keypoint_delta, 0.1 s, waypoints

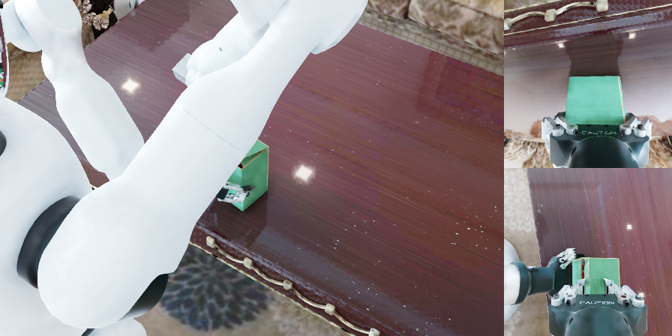R -42 890 777, 5 95 32, 66 -27 70, 32. L -30 1010 790, 56 58 59, -72 0 69, 89. Camera 1064, 0 78 63, 100 0 0

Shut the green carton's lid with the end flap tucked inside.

R515502517468497464464519460 L500500500530500472471500529
